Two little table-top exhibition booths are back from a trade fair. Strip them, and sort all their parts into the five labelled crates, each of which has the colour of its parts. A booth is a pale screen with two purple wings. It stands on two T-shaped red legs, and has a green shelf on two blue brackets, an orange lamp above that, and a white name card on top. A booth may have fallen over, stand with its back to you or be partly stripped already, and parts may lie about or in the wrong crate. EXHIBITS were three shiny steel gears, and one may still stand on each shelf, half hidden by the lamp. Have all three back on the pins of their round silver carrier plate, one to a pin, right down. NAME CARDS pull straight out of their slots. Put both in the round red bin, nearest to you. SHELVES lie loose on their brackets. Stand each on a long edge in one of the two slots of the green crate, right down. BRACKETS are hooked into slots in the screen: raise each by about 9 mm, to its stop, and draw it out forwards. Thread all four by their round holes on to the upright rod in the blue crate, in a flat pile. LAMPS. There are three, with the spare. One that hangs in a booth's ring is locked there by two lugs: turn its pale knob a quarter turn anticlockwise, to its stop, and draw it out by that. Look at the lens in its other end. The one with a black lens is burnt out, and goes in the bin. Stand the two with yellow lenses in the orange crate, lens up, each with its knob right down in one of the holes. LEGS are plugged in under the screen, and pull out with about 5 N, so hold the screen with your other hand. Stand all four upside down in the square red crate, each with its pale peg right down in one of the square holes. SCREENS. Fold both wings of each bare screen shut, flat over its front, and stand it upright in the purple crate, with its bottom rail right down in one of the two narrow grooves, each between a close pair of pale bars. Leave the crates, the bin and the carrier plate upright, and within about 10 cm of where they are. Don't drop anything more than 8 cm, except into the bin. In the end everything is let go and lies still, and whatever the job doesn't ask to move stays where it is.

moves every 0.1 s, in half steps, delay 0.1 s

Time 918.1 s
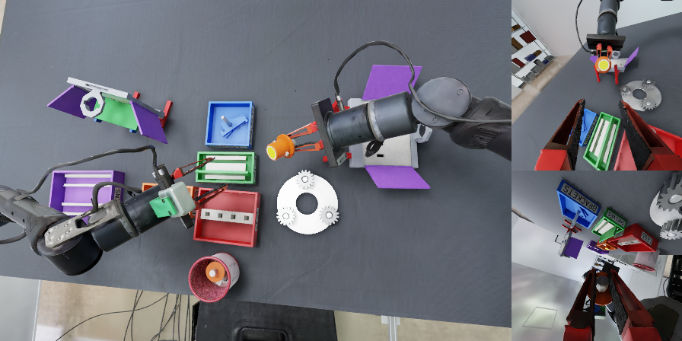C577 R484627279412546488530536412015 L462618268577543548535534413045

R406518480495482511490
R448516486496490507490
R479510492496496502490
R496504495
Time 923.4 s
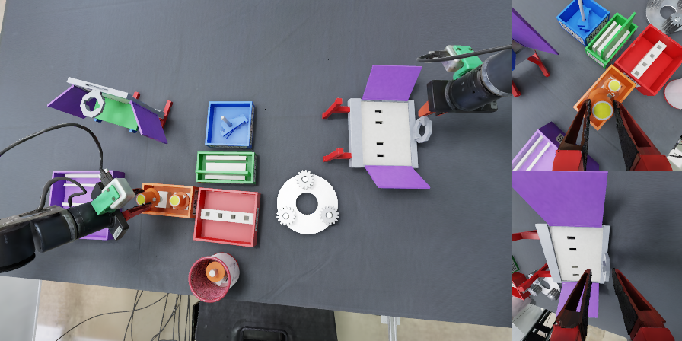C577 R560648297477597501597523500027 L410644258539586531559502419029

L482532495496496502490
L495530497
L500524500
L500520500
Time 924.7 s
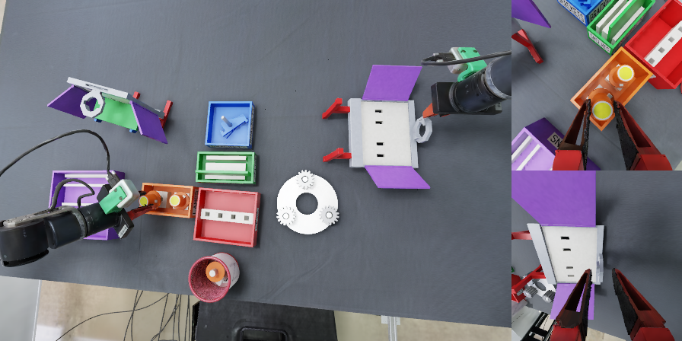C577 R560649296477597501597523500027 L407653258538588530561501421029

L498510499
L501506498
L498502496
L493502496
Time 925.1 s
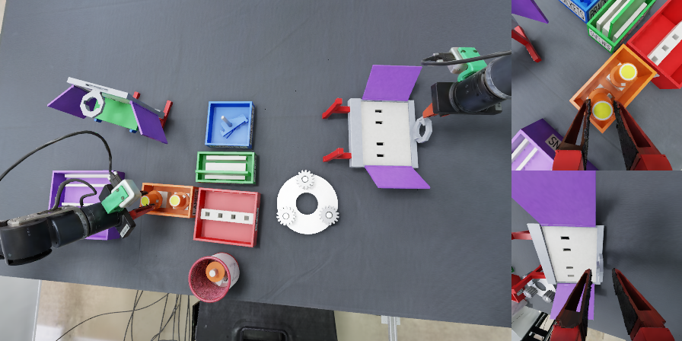C577 R560649296477597501597523500027 L407654258538587530561501420029

L492500495
L492502495496498502490
L492504497495498504490
L499502502491498511490
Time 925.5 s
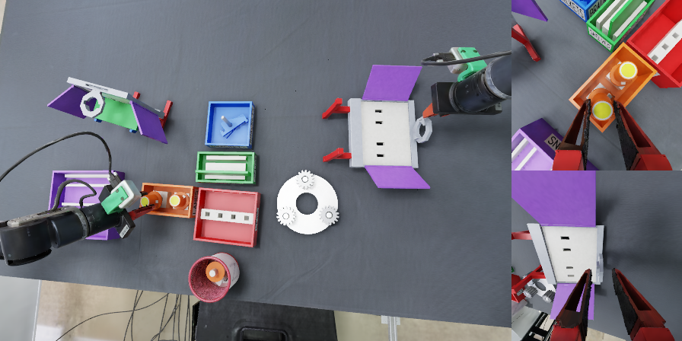C577 R560649296477597501597523500027 L407655257537588529561501421029

L502502501484498518490
L507502504485500516490
L507500507487500513490
L507500507489500514490
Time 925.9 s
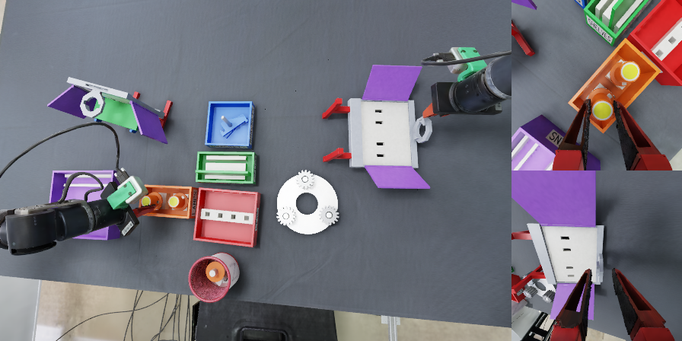C577 R560649296477597501597523500027 L407656258527594520561499421029

L510500506489500514490
L510500506492500509490
L509500508495500504490
L501502506
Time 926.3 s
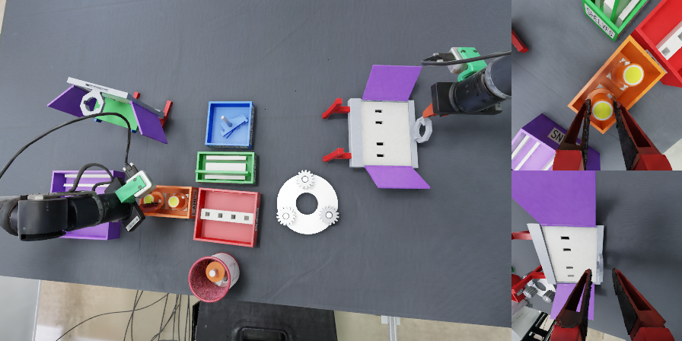C577 R560649296477597501597523500027 L408656258520597514561499421029

L500504504
L499504502
L499508502
L501510503
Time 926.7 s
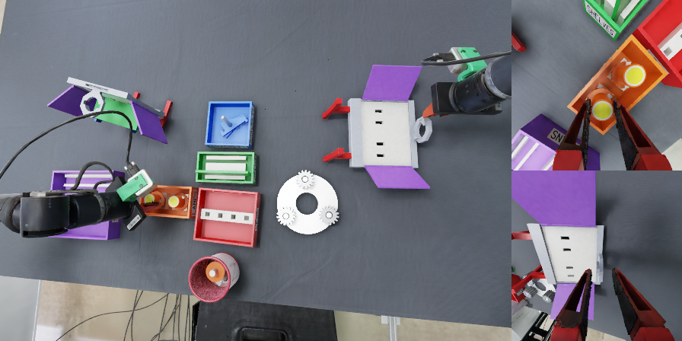C577 R560649296477597501597523500027 L408657258520597514561499421029

L502512504
L505512503
L505508503
L503504502
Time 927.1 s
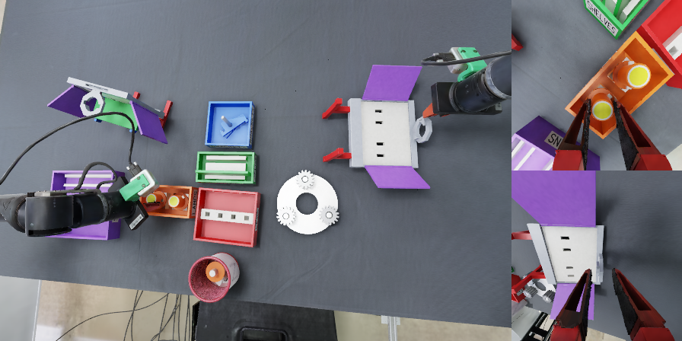C577 R560649296477597501597523500027 L408658259520597514562499421029

L503504502
L503504502
L503504502
L503504502
L503504502
L503504502
L503504502
R490516496 L503504502503502499514
R481532493499500502500 L503504502503502499507
R480546490 L497484498
R481554493 L487462491497498501500
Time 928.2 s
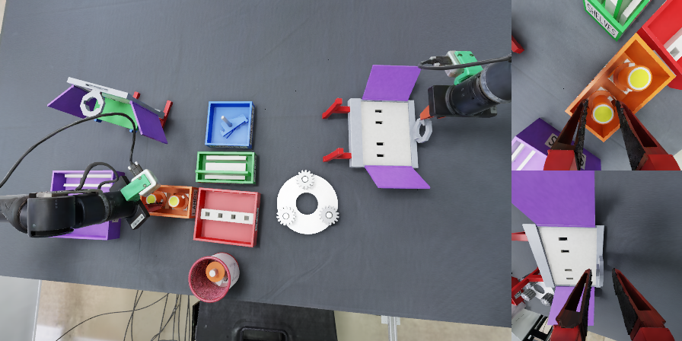C577 R560653296477597502597523499027 L408659259521597515561499421036

R483546496 L484450492
R485536498 L479446499
R488518500 L486466500
R493508500 L489486502
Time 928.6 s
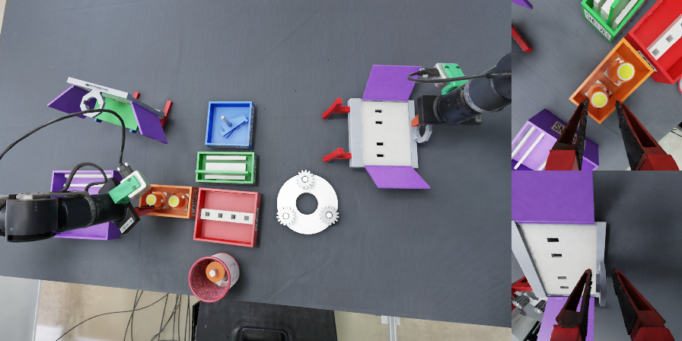C577 R558660295477597501597523499027 L407651258521597514561498421036

R493502503500498500474 L491496499
R495502504500498500474 L491496499
R496502502500498500487 L493498500
R496502502500498500490 L493498500
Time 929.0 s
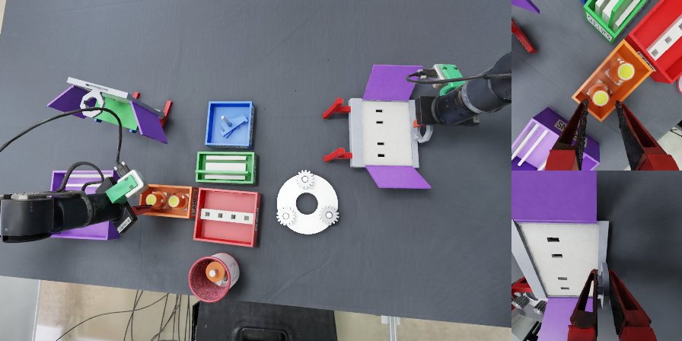C577 R557660295477597501597523499011 L407651257521597514561499421036

R496502502500498500490 L494498501
R496502502500498500490 L497498501
hold
hold
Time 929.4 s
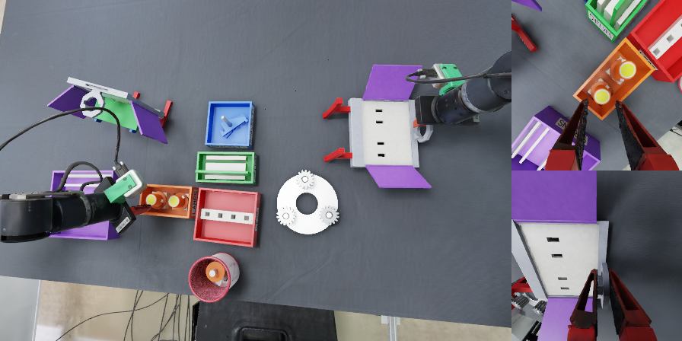C577 R557660295477597501597523500011 L406650258521597515561499421036

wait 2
R497478501 L524486515499494490495
R497454501502502501490 L547474530497486479495
R476438497502508508490 L575456553495478466500
R456428498504516517490 L591446565492472457500
R427444489503526525490 L601438572494470454500
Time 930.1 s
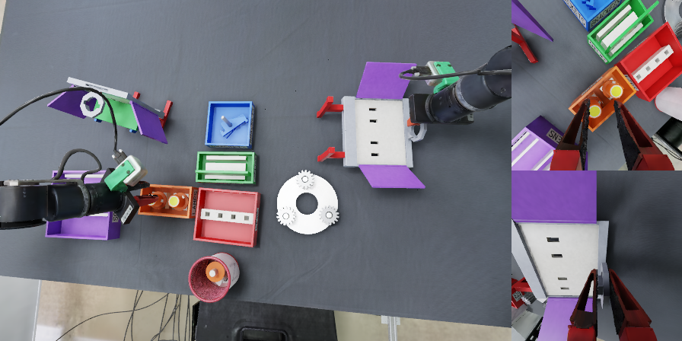C577 R550653294473596501596527496011 L419643265539591514571480432031

R401464484505532534490 L600438573493470455500
R386480477504532538490 L602440570493472455500
R388490474502532537490 L601440572494470454500
R390496475502532534490 L602442567494470454500
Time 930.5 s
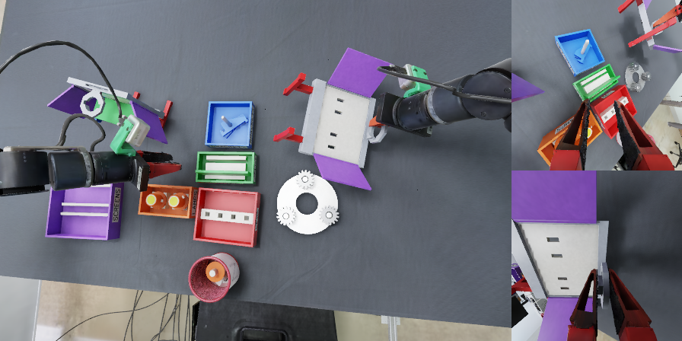C577 R527650292452587513583550476011 L438630279563575521574451453031

R387498476504532535490 L602442567493472455500
R386506475504530535490 L588468549496484469500
R388512474502528534490 L571492533500492481500
R414520479500520526490 L544502514499496490500
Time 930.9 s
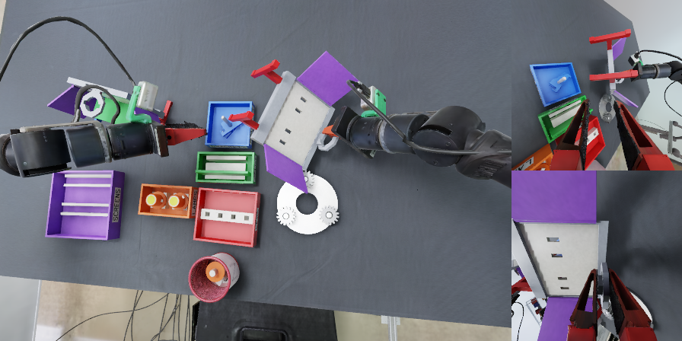C577 R505651290438573529561568460011 L453622291574560530567434466031

R434522481502512520490 L520506498
R463512491501506510490 L507504497
R485498493 L506504499
R497490501 L506504499
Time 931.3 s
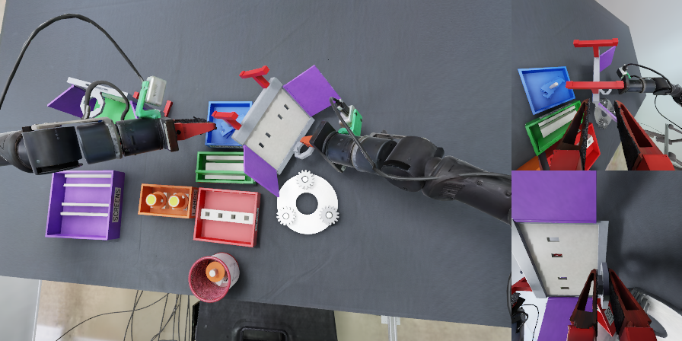C577 R497656287435569532555572457011 L455622291575559530566433467031

R500488504 L506504499
R500488504 L504502498
R500488504
R501488503
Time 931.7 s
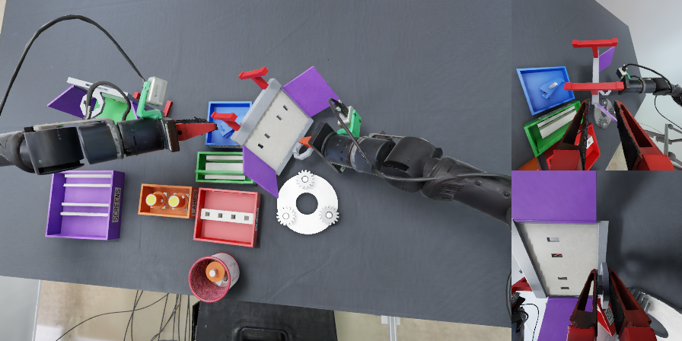C577 R496655287434568532554572457011 L456623291575559530566433467031

R502490504
R502494504
R501496503
hold
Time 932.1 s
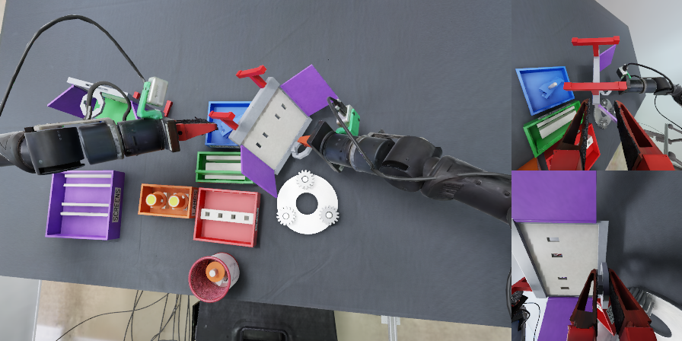C577 R496654287434568533554573458011 L456623291575559530566432467031

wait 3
L496508502498498499500
L490518505497496498500
L498524503
L511524502497498498500
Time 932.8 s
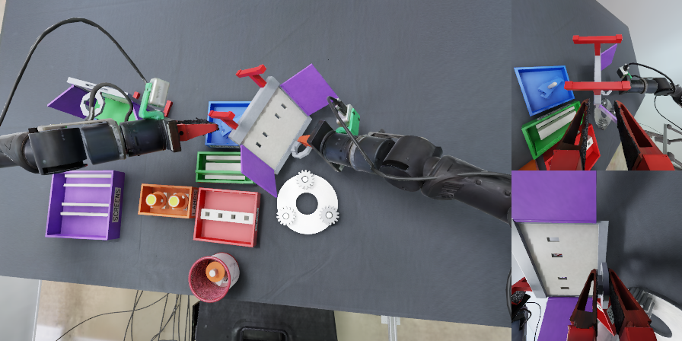C577 R496654287434568533554573458011 L455625291576558530565431468031

L528528508
L542532512
L541528510
L533520504
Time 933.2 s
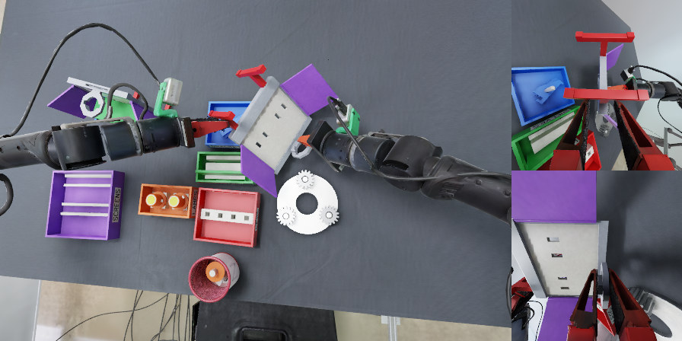C577 R496654287434568533554573458011 L461631294576558530565430470031

L518510502
L507504500
L500500500500502500468
L500500500500502500468
